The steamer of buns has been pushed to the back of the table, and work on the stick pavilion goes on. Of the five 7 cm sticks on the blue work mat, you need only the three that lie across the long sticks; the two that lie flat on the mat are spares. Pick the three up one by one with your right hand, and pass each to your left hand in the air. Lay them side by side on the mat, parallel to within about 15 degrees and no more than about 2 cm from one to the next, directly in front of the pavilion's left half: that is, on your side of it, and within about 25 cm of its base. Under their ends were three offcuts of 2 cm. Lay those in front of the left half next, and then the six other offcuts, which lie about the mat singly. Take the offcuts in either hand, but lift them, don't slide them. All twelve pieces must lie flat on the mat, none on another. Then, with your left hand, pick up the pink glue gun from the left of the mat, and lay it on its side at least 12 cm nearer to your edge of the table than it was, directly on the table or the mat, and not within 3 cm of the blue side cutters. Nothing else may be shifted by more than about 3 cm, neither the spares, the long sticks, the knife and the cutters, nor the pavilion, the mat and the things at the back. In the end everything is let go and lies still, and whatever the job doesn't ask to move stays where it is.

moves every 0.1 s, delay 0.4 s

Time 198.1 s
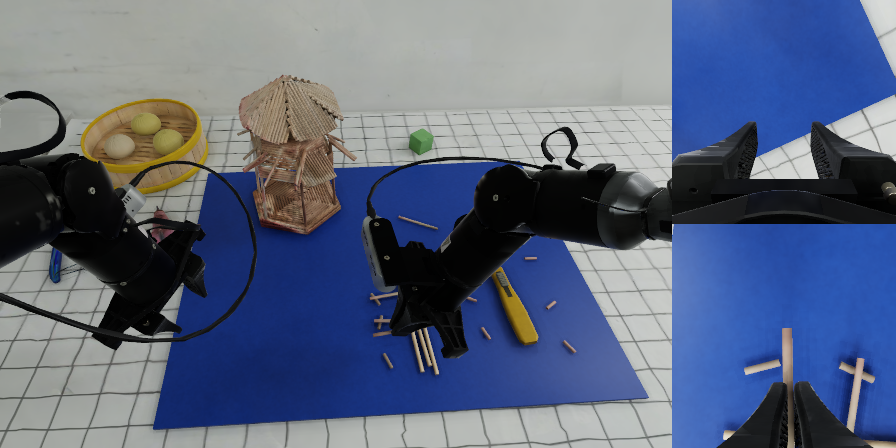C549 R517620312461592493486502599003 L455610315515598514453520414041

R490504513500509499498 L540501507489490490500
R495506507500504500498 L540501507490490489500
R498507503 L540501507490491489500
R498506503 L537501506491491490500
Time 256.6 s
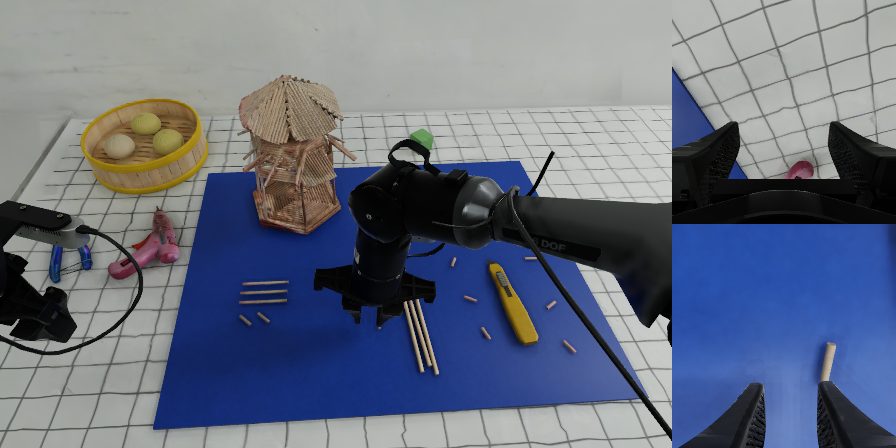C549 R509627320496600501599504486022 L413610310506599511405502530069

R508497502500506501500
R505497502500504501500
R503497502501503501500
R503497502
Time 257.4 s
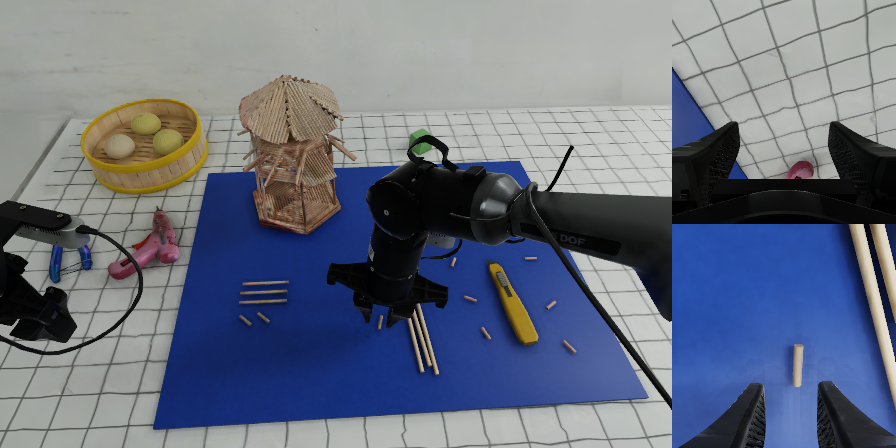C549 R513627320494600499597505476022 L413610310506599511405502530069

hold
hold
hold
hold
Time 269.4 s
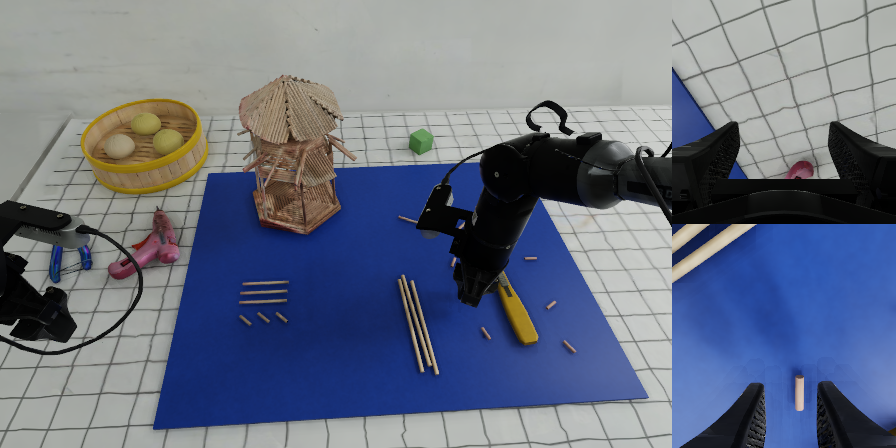C549 R546627330500600498544502590022 L413610310506599511405502530069

hold
hold
hold
hold
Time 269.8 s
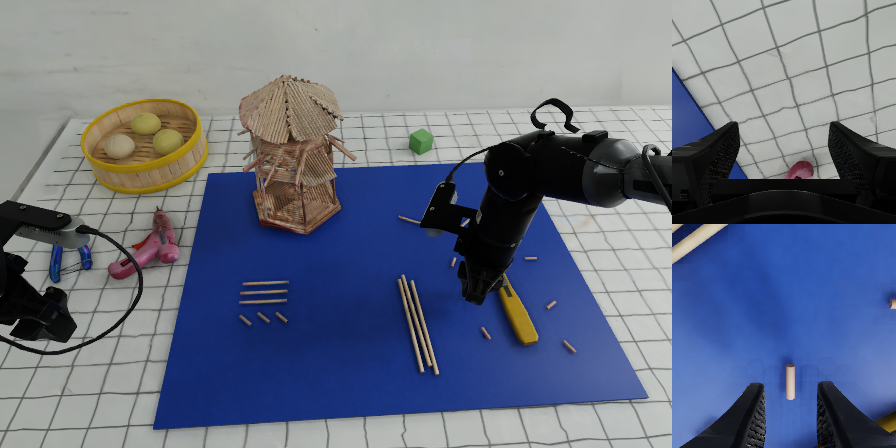C549 R547627330501600498545501590022 L413610310506599511405502530069

R501508500
R502515499
R501519500
R500521503
R499517504
R499512504
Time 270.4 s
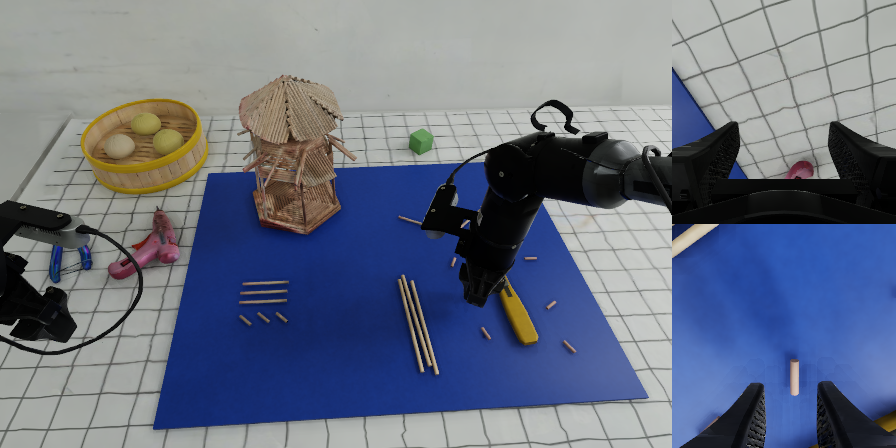C549 R548628328502600497545502589022 L413610310506599511405502530069

R499507504
R499506503
R499506503
R499505503
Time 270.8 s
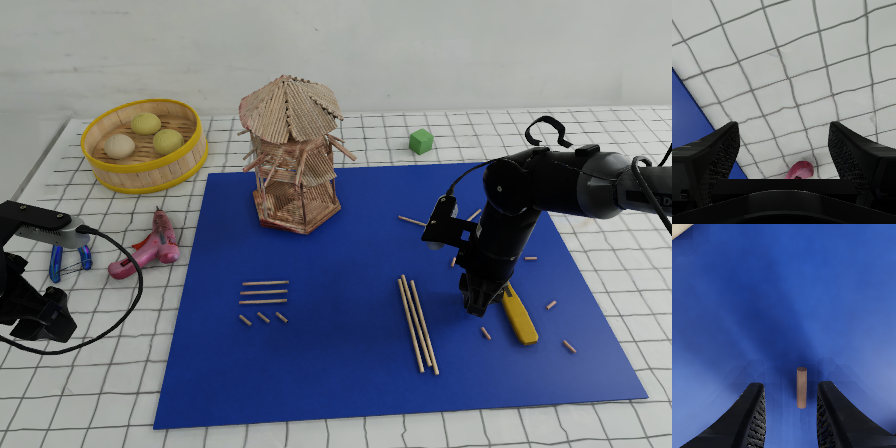C549 R549631328502600497545502589022 L413610310506599511405502530069

R500503502
R500502501
R500502501500499500478
R500502501500499500478
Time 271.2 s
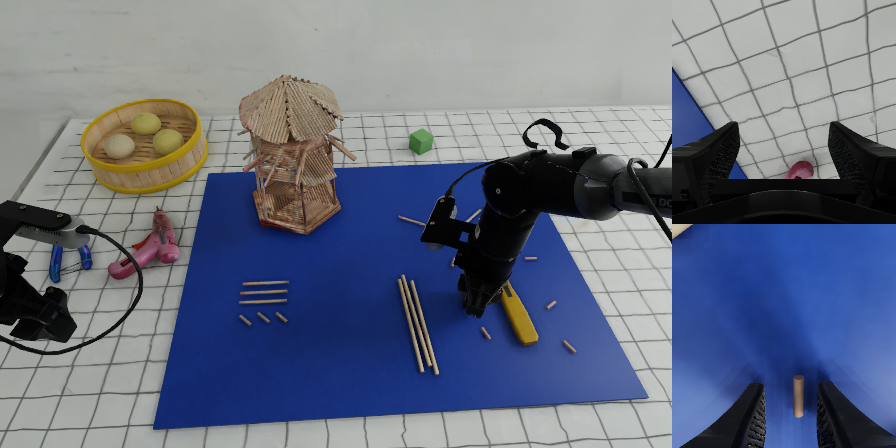C549 R548632329501600497545502589022 L413610310506599511405502530069

R499502499499499500493
R499502498
R499502498
R499502498
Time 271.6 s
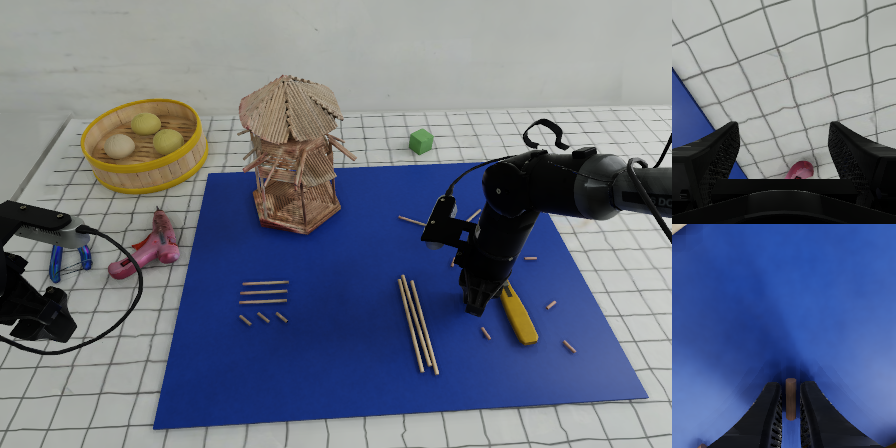C549 R549632330501600498544501590005 L413610310506599511405502530069

R499494498
R499486498
R499477499
R499469499
R499473500
R499478500
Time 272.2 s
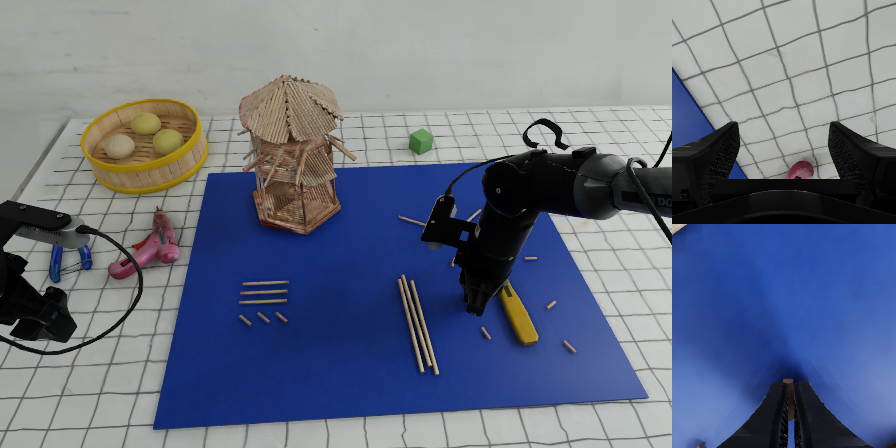C549 R549632330501600498544501590003 L413610310506599511405502530069

R498484501
R498486501
R498486501
R498486501
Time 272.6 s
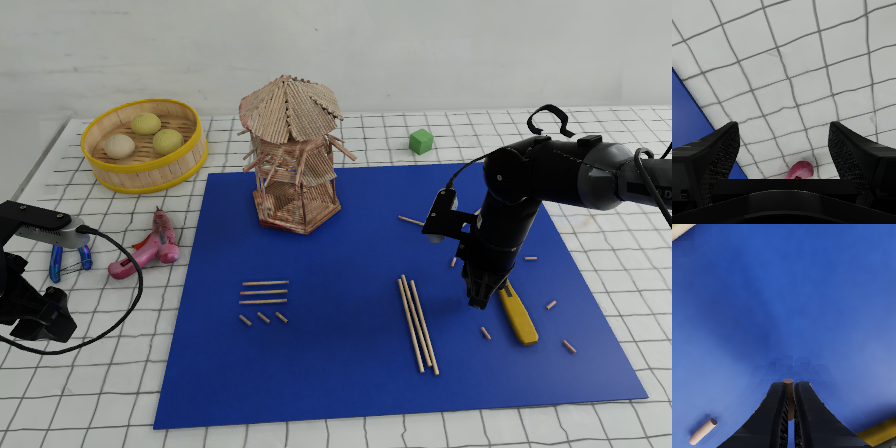C549 R549628329502600496544503590003 L413610310506599511405502530069

R498488501
R499493501
R500497500
hold
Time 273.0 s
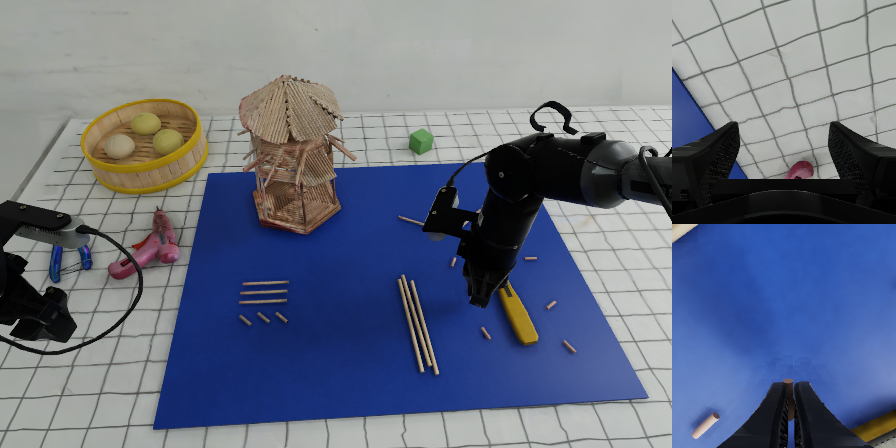C549 R549627329502600496544502590003 L413610310506599511405502530069

hold
hold
R490500498500501501498
R481499497501502502498
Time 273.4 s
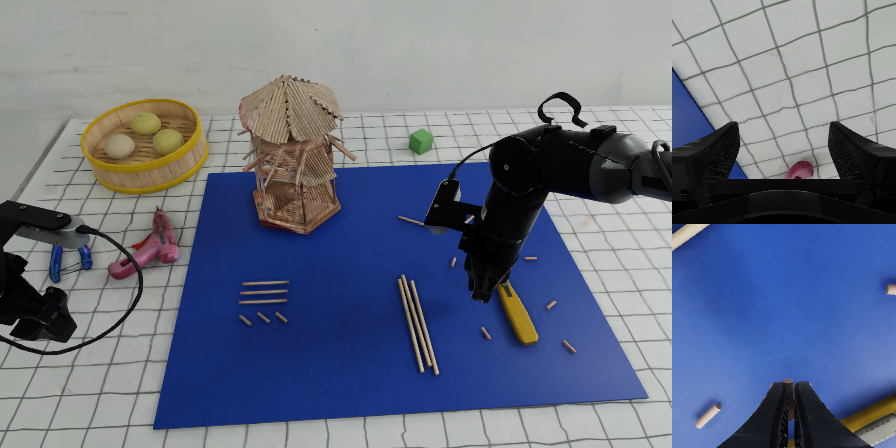C549 R548625330501600498543501590003 L413610310506599511405502530069

R468498495502504504498
R460498494502505505498
R456499495503505505498
R456500495503505505498
R455502496503506505498
R455503497503506505498
R455503497503506506498
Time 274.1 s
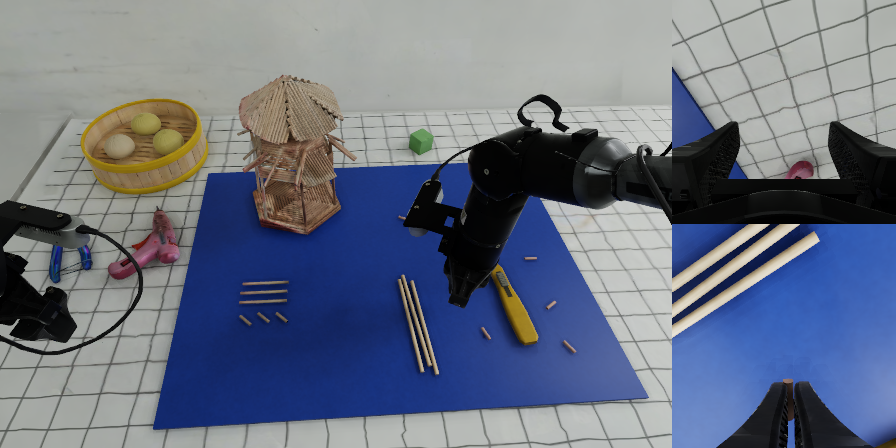C549 R539623327498600499545501589003 L413610310506599511405502530069

R455503497503506506498
R454503496503506506498
R454503496503506505498
R454503496503506505498
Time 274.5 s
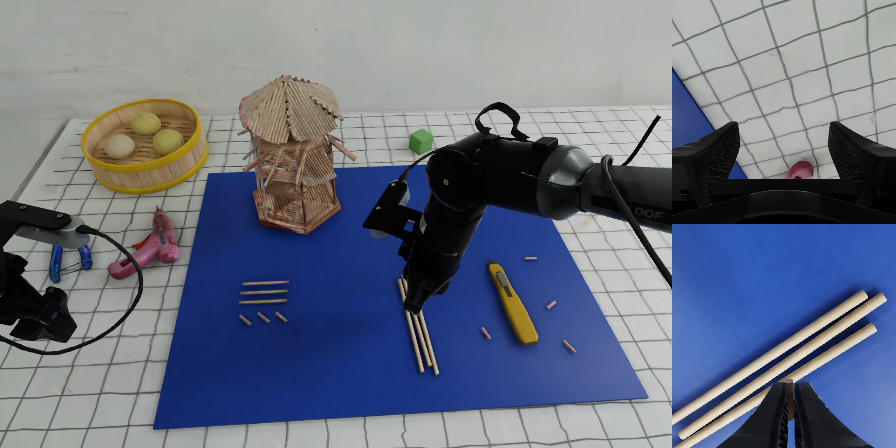C549 R523622325493600503549501587003 L413610310506599511405502530069

R455503497503506505498
R455503498503506505498
R455503498504505505498
R456503498504505504498
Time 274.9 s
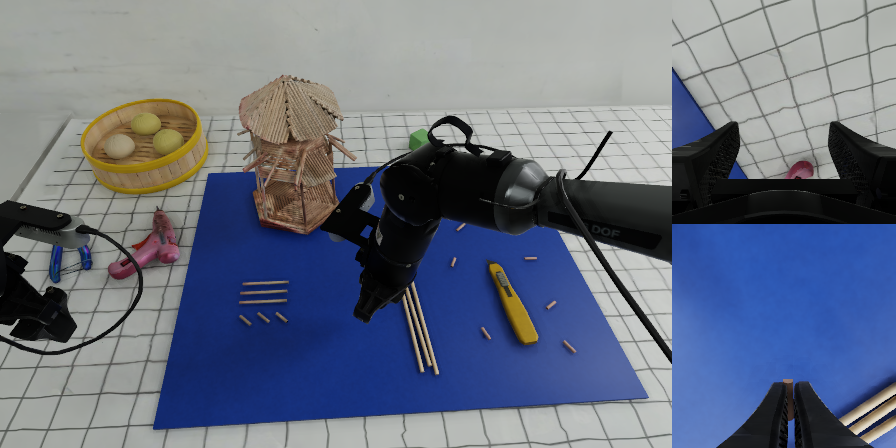C549 R511621322489599506553501585003 L413610310506599511405502530069

R457504498505505504498
R457504498505505504498
R457504497504505504498
R458506497504505504498
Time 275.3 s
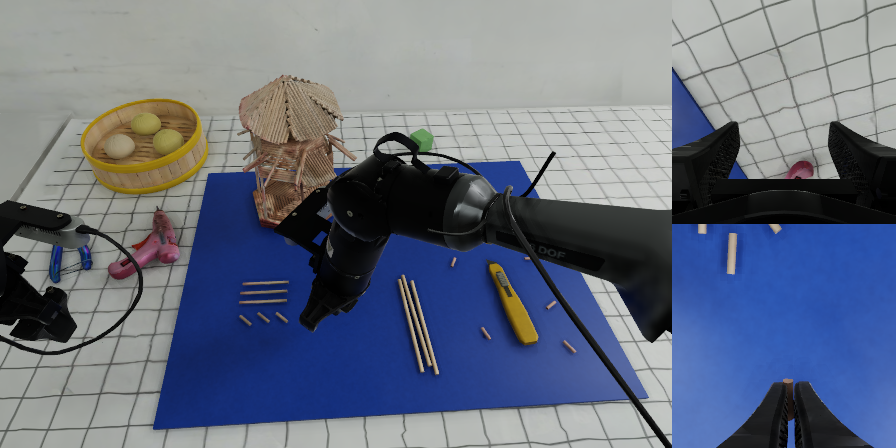C549 R496620320484598509558502582003 L413610310506599511405502530069

R462508497504505503498
R474509498503504501498
R481514499502503500498
R485517501
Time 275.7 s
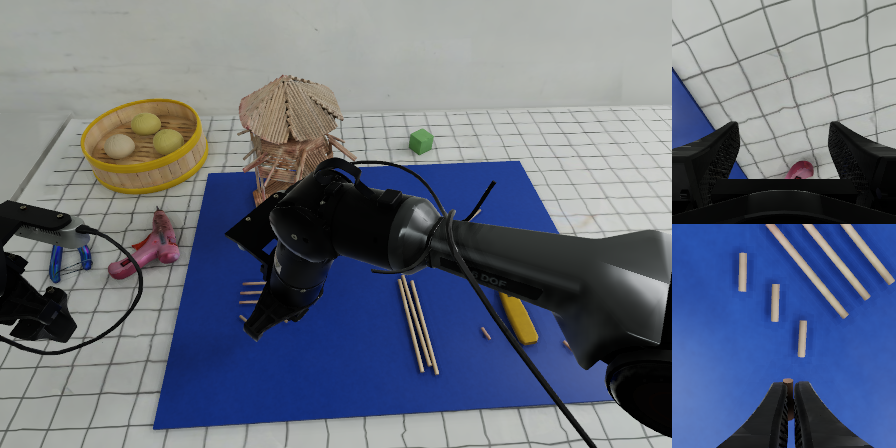C549 R479620318478596515562502579003 L413610310506599511405502530069

R487518501501502500498
R489517501
R491514501502502500498
R493512502
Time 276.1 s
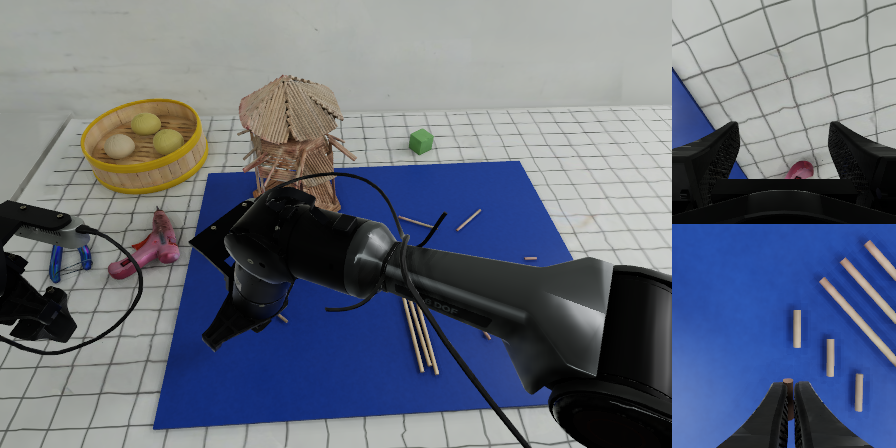C549 R470622317476595518564501577003 L413610310506599511405502530069

R496513503
R496513504
R497515504
R498516503
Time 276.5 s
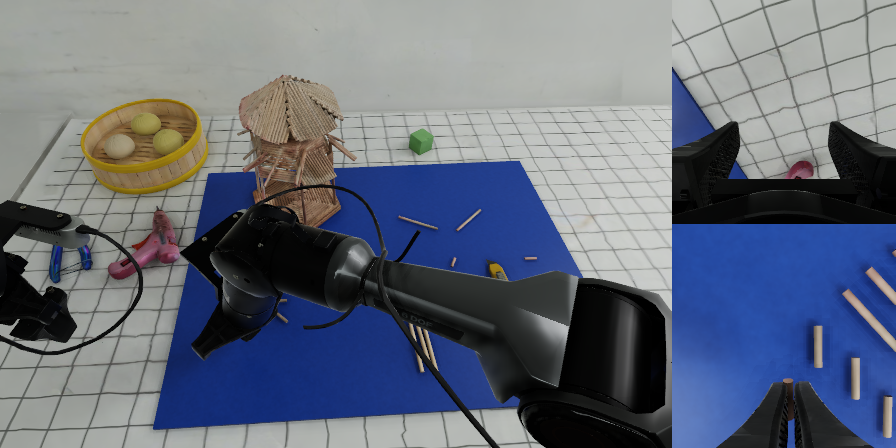C549 R468626316477596518565501576003 L413610310506599511405502530069

R499514503
R499511502
R499509503
R499508503
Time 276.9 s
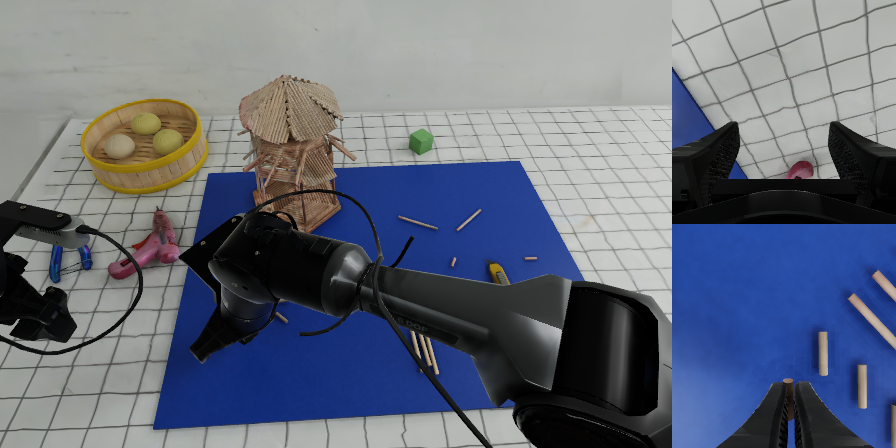C549 R467628316476595519565501576003 L413610310506599511405502530069

R499508503
R499508503
R499507502
R499505501
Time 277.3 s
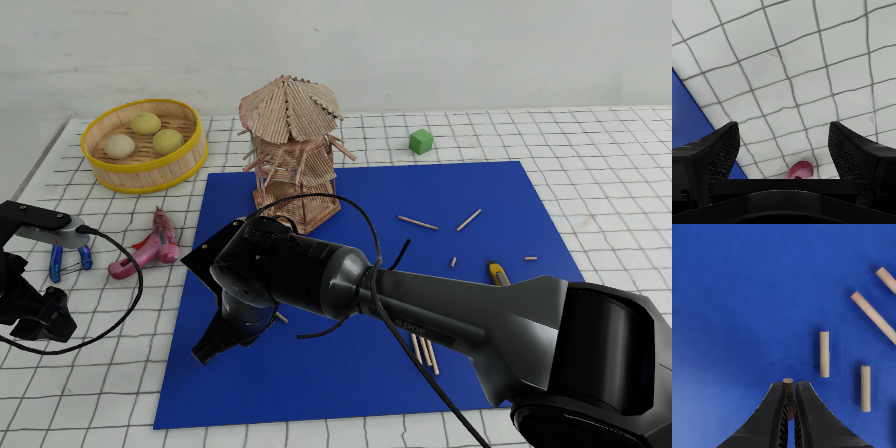C549 R467628316476595519566501576003 L413610310506599511405502530069

hold
hold
hold
hold
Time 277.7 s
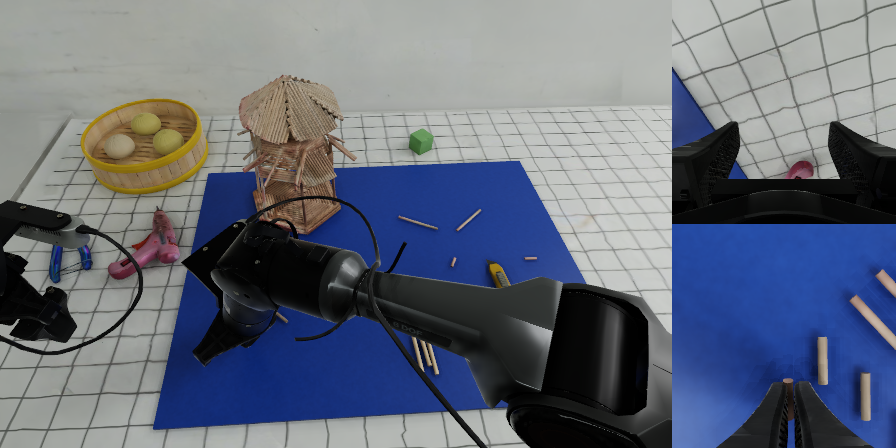C549 R467630317477595520566500575003 L413610310506599511405502530069

R500499500500500500514
R500499500500500500508
hold
hold
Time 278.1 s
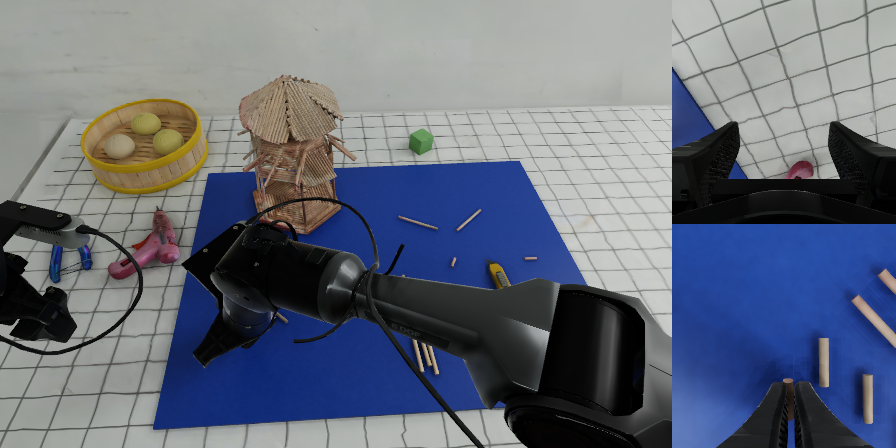C549 R467631317477595520566500575003 L413610310506599511405502530069

hold
hold
hold
R501490500
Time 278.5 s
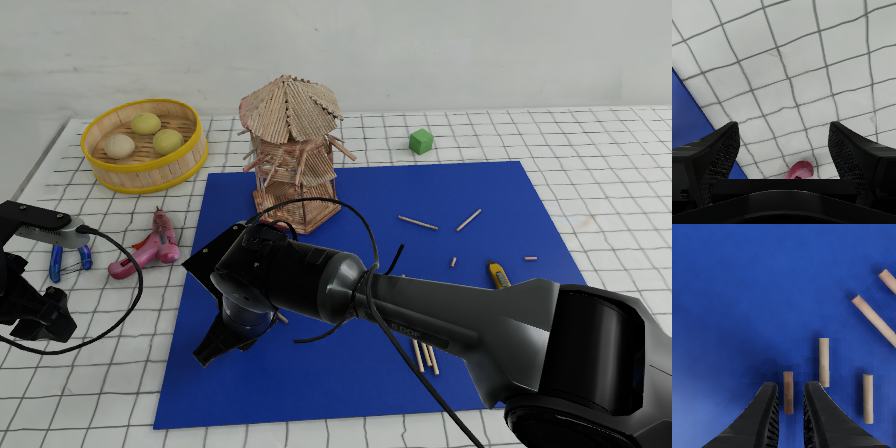C549 R467631317477595520566500575010 L413610310506599511405502530069

R503481500
R516477499499502498500
R528474499498505497500
R539480499497507497512
R545489501496508496512
R548496503496509496506
R546498504496509497500
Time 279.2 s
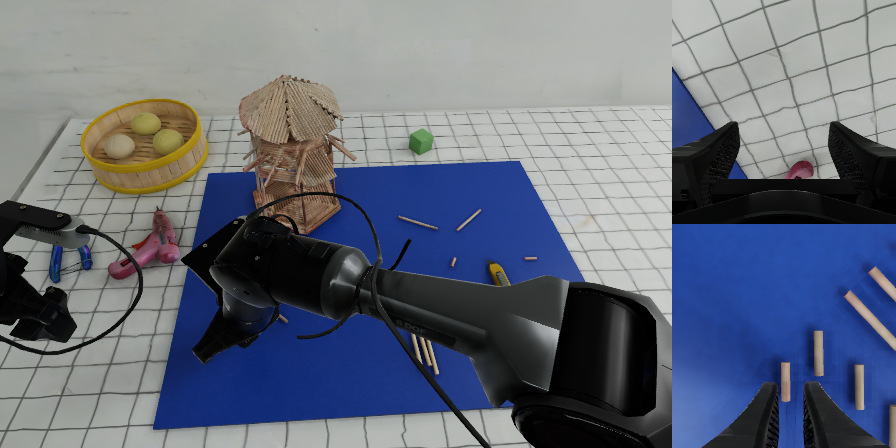C549 R469627316477595520566500575010 L413610310506599511405502530069

R544498503496509498500
R543498503497508499500
R542498502496508499500
R542499501496509499500
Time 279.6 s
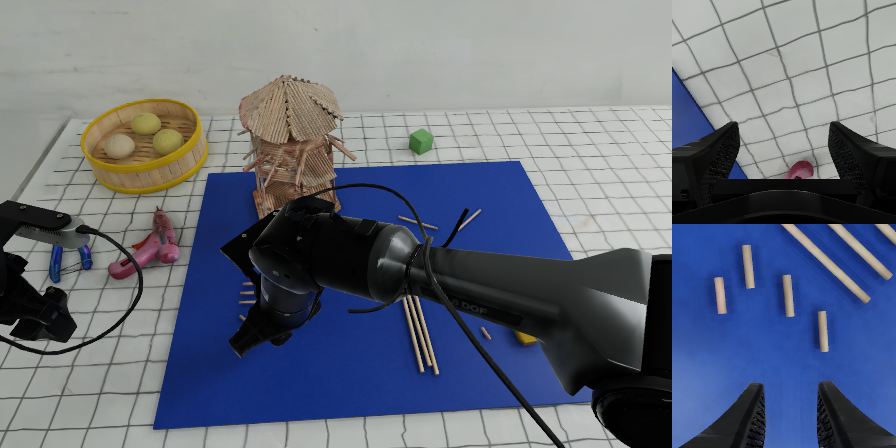C549 R485624316486597517572499569022 L413610310506599511405502530069

R542499500496509499500
R542500499496509499500
R542500500495509499500
R543500500495509499500
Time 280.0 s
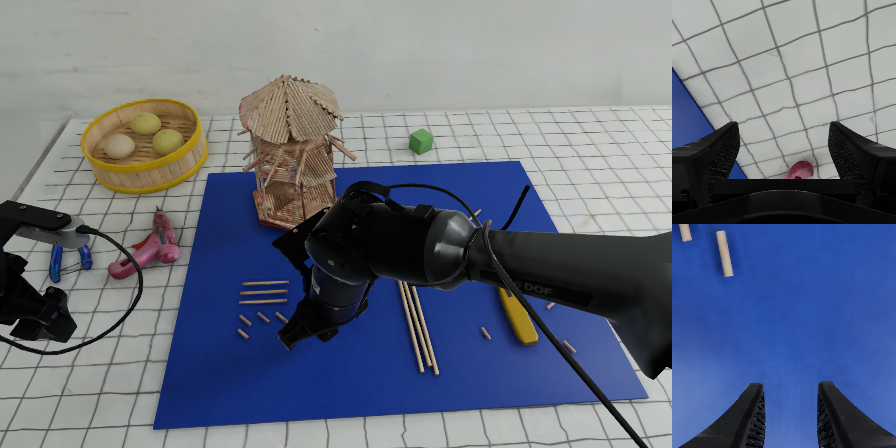C549 R497624316490598515577498564022 L413610310506599511405502530069

R543500500495509499500
R543500499495508499500
R542500499496508500500
R542501498496508500500
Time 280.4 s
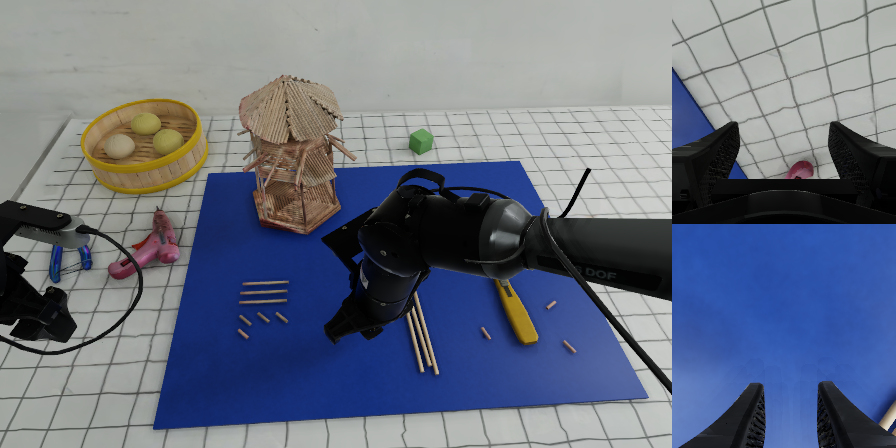C549 R512625316495599511582498557022 L413610310506599511405502530069

R542501498495508500500
R540501498495508499500
R528500498496505500500
R525500497497504500500
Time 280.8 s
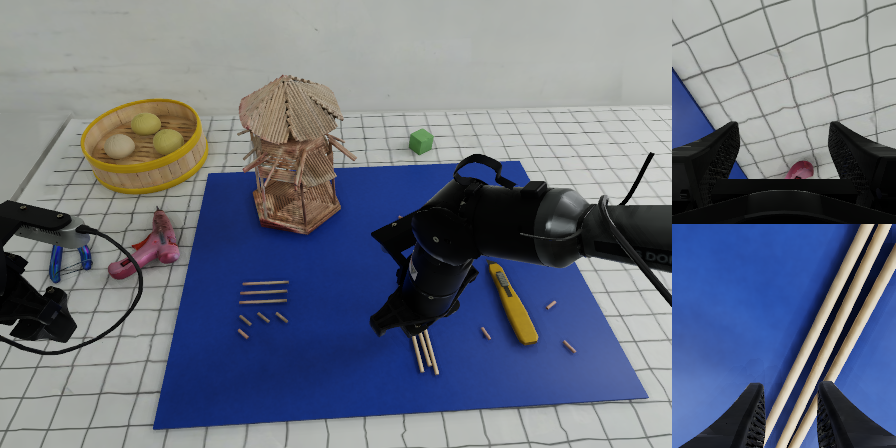C549 R526626316499600507587498549022 L413610310506599511405502530069

R523499496497504500500
R523500497496505500500
R520499497497504500500
R513499496497503501500
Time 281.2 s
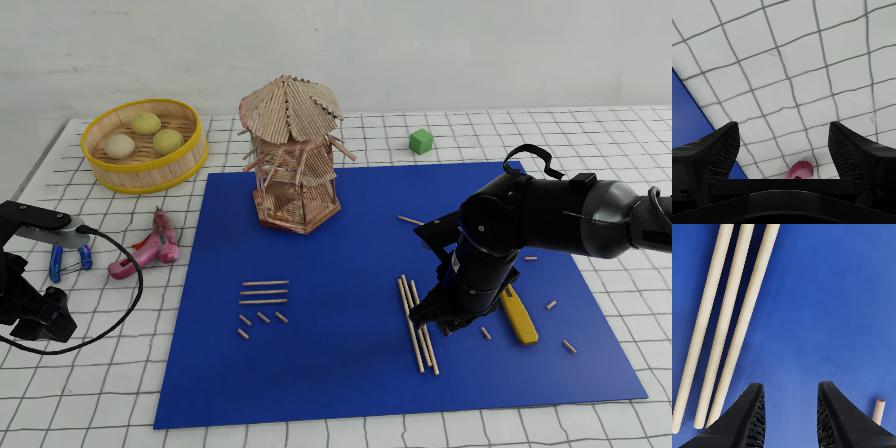C549 R538626316500600503591498542022 L413610310506599511405502530069

R511499496498502501500
R511499496498502501500
R511499496497502500500
R511499496497502500500
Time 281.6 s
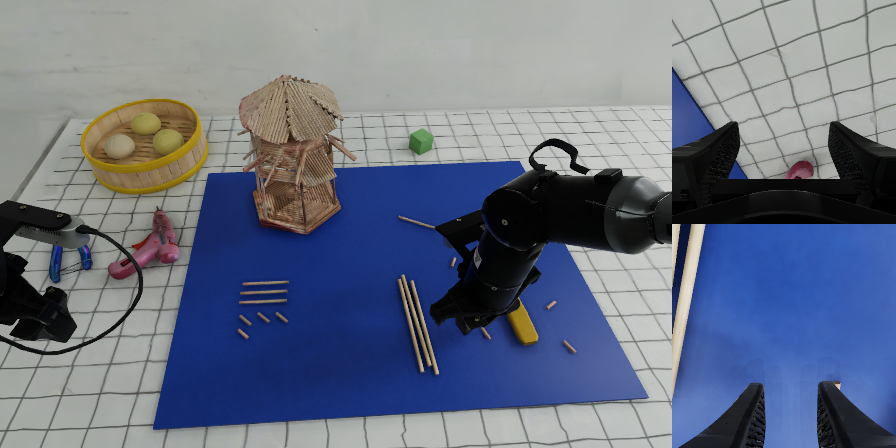C549 R544627317501600501592498538022 L413610310506599511405502530069

R511499496497503500500
R511499495497503500500
R510499494497502501500
R507499494
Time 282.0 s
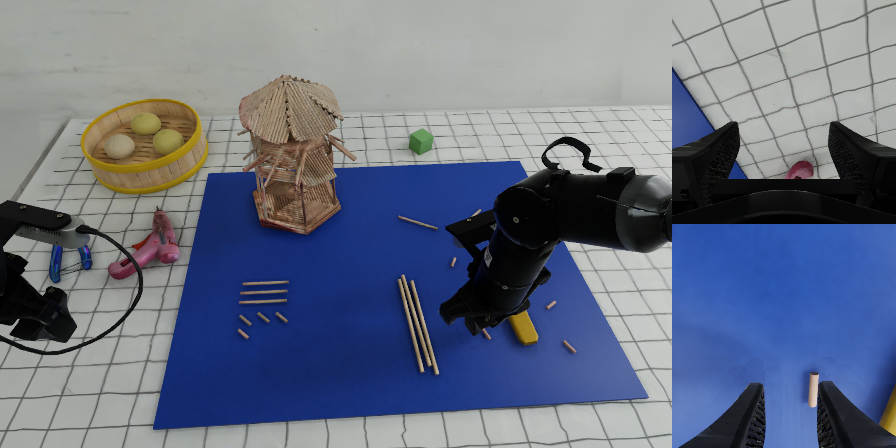C549 R547627317501600500593499537022 L413610310506599511405502530069

R504499494
R503499495
R503498495
R503498495
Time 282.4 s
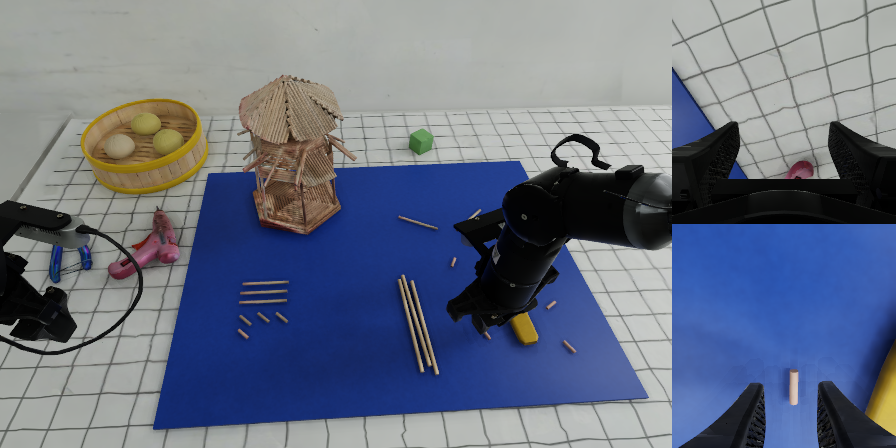C549 R549627317502600500593499535022 L413610310506599511405502530069

R502499495
R501500496
R501500498
hold
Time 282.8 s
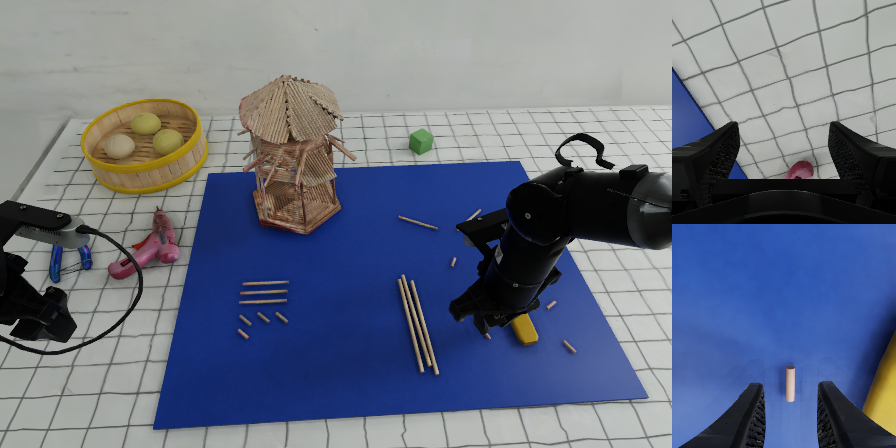C549 R550627317501600499594500535022 L413610310506599511405502530069

hold
hold
hold
R500507500
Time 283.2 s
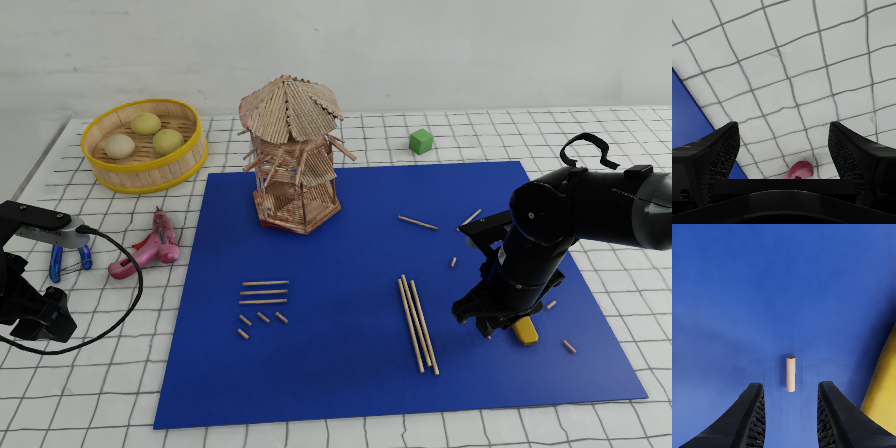C549 R550627316501600498594500535022 L413610310506599511405502530069

R500515500
R500519501
R499521503
R499516503
R498511503
R498507504
R498506503
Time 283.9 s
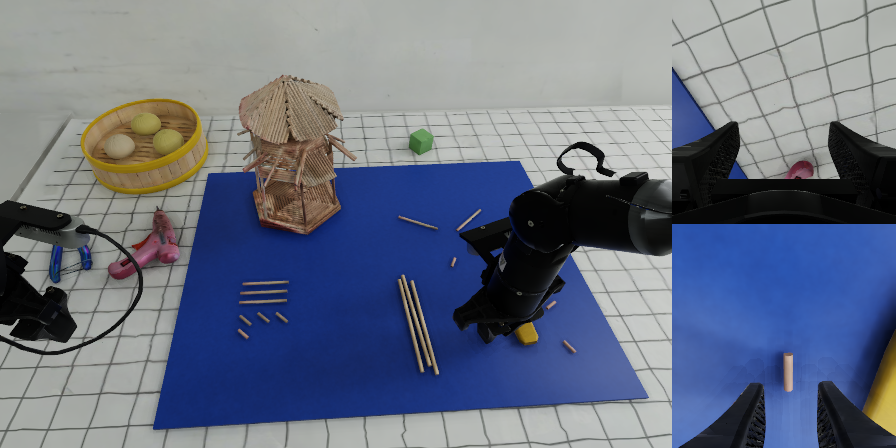C549 R551630315501600496594500535022 L413610310506599511405502530069

R498505503
R498505503
R499504503
R499502502
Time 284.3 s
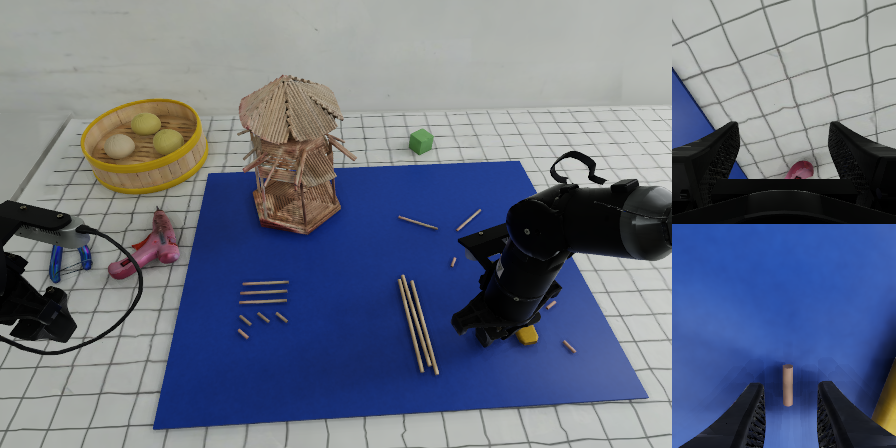C549 R551632315501600497594500535022 L413610310506599511405502530069

R499502501501500499478
R499502501501500499478
R500502501500500499492
hold
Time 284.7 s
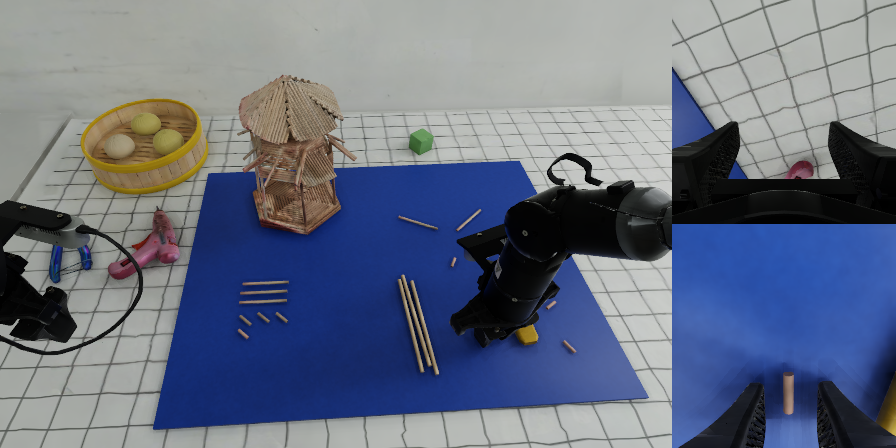C549 R551632315501600497594500535022 L413610310506599511405502530069

hold
hold
R501494500
R501486500
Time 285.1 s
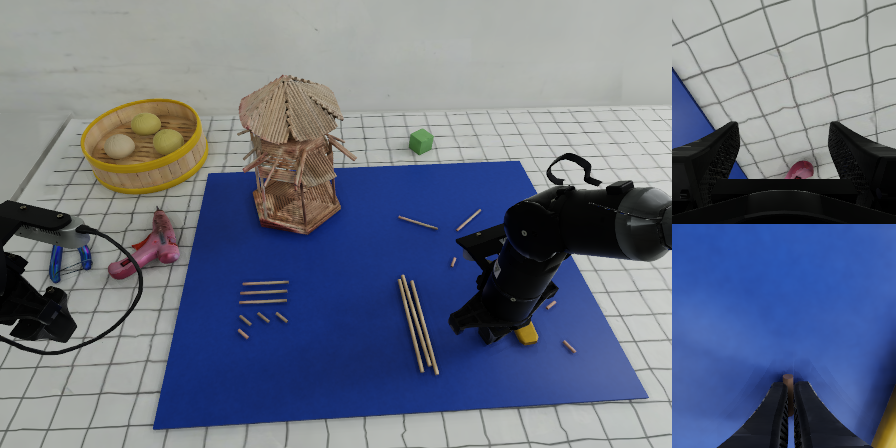C549 R550632315500600497594501535003 L413610310506599511405502530069

R500477500
R500470499
R500474499
R500481499
R500487499
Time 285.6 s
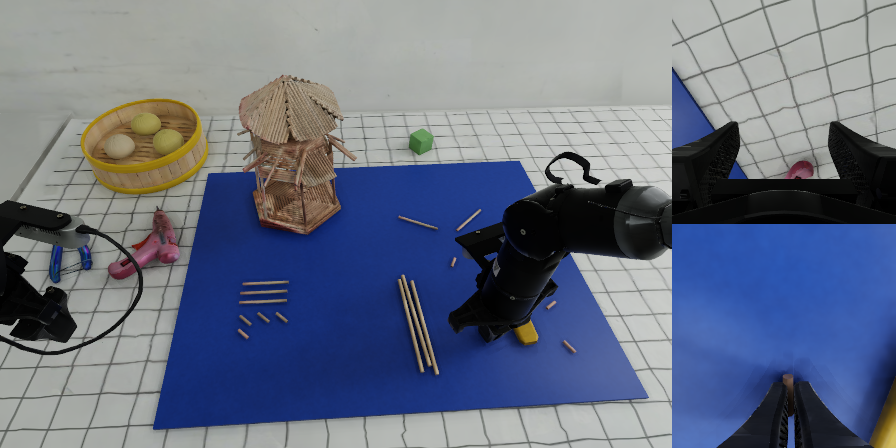C549 R550632316501600497594500535003 L413610310506599511405502530069

R500488499
R500489499
R500491499
R500495500
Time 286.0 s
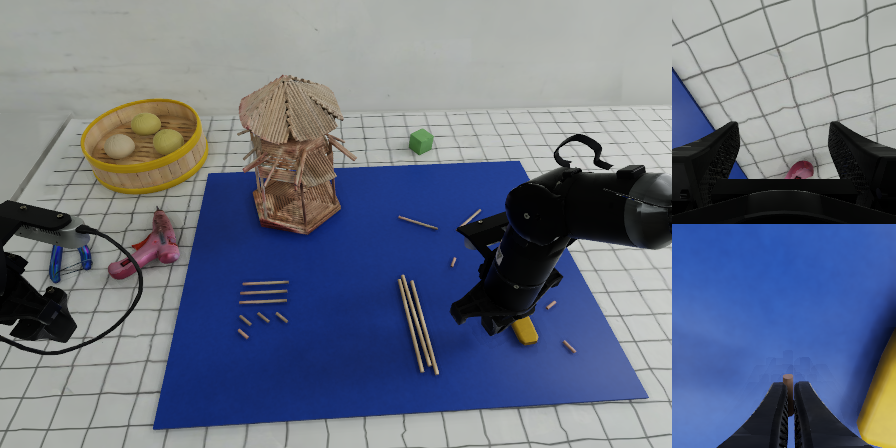C549 R550628316502600496594500535003 L413610310506599511405502530069

R500498500
hold
hold
hold
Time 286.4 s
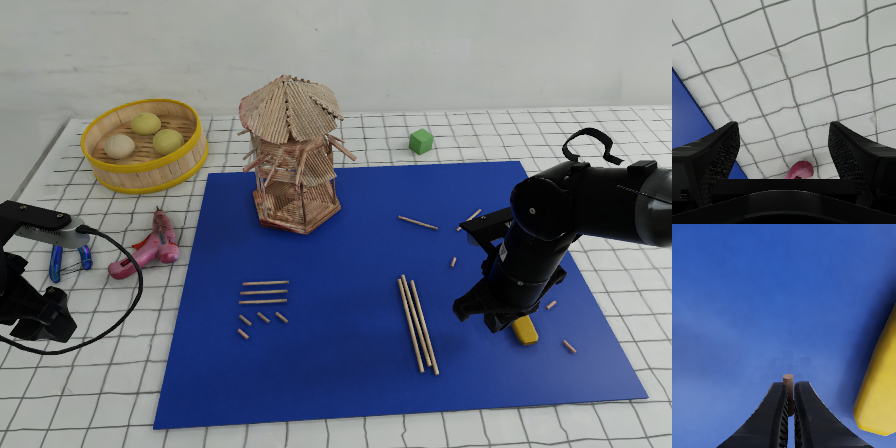C549 R550625316501600497594500535003 L413610310506599511405502530069

R490499500501498501498
R480498500502496501498
R467498501504494502498
R460499501504493502498
R457501501504492502498
R457503501504492501498
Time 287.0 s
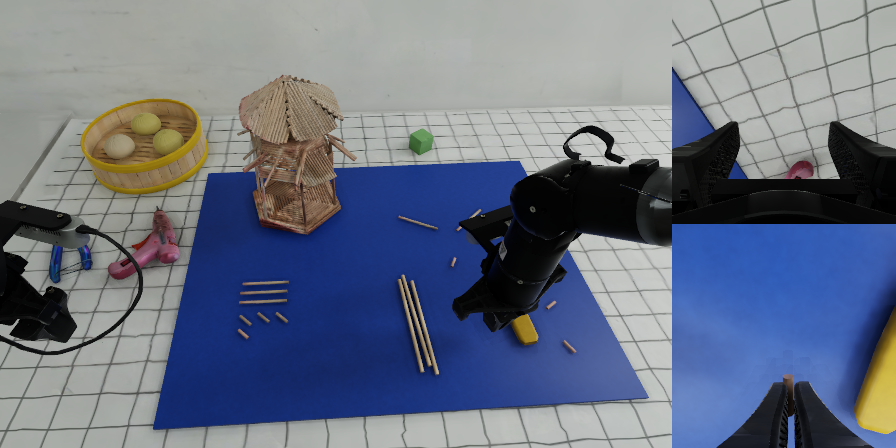C549 R548624316501600498593500536003 L413610310506599511405502530069

R456503502504492502498
R456503503505492502498
R456503503505492502498
R455503503505492502498
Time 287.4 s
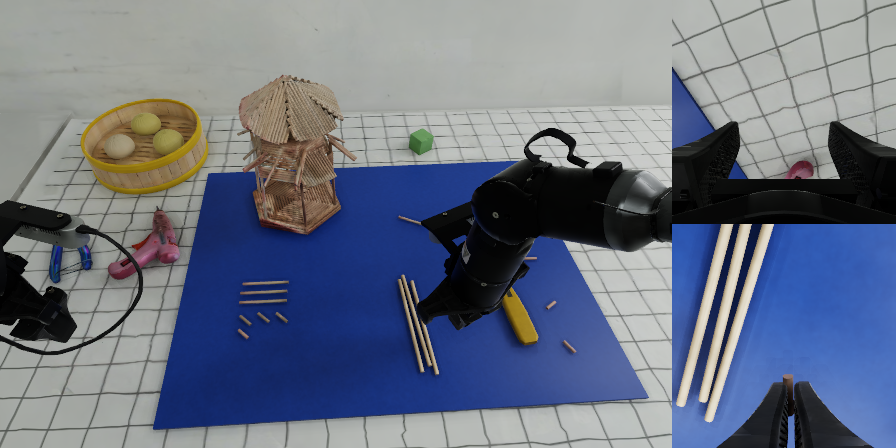C549 R536622316498600503590500544003 L413610310506599511405502530069

R455503503505492503498
R455503503504492503498
R455503503504492503498
R454503503504492503498
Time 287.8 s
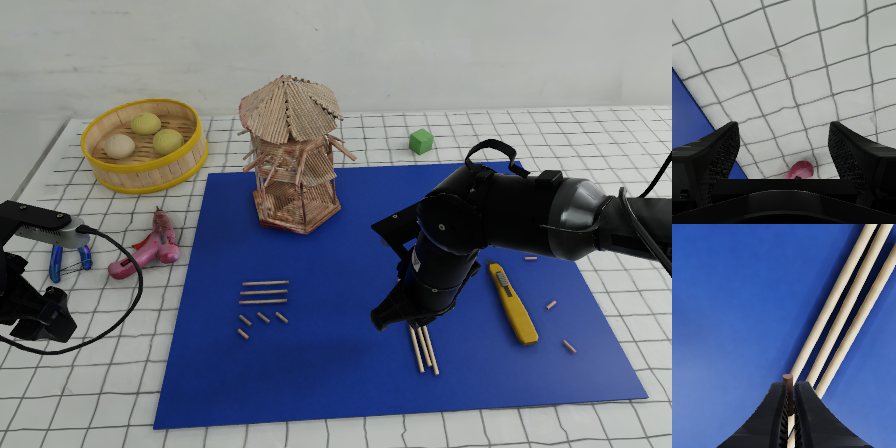C549 R522622316496600507585500552003 L413610310506599511405502530069

R455504501504492502498
R456504500504492502498
R457504500503492502498
R458504500503491502498
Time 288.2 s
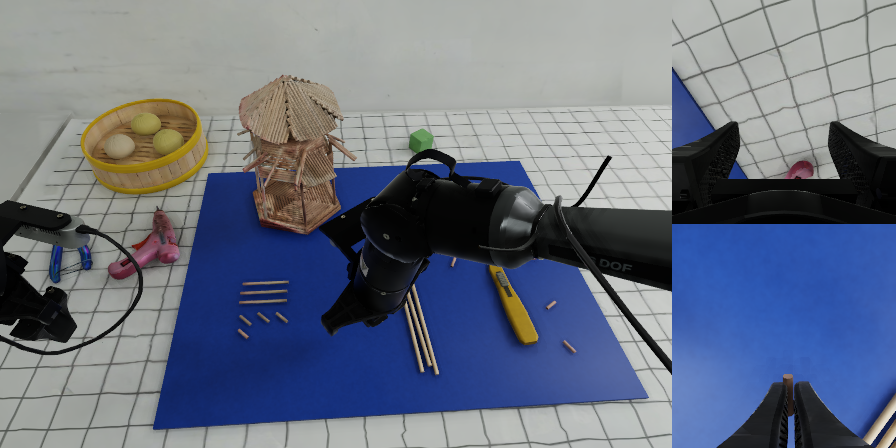C549 R504621317490599513579501561003 L413610310506599511405502530070

R458507500503491502498
R461509500503492502498
R472510500502493501498
R479514500502494500498
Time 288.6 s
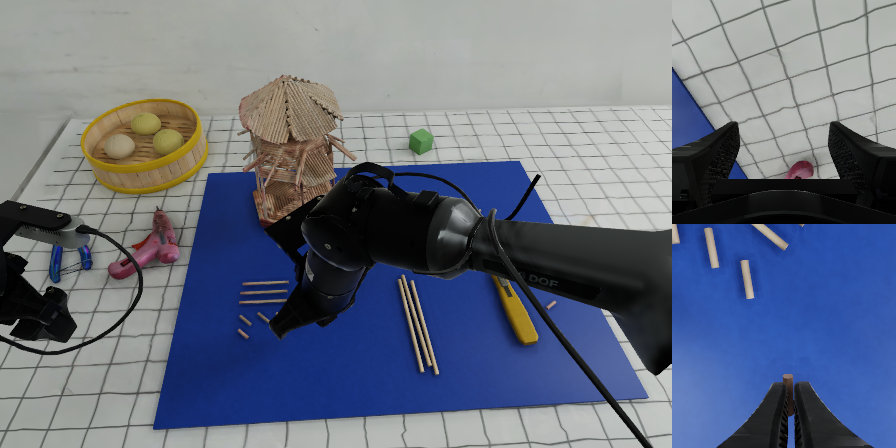C549 R491620317485597516575501567003 L413610310506599511405502530070

R484517500501495499498
R485518500501496500498
R487516500501496500498
R488513501501497500498
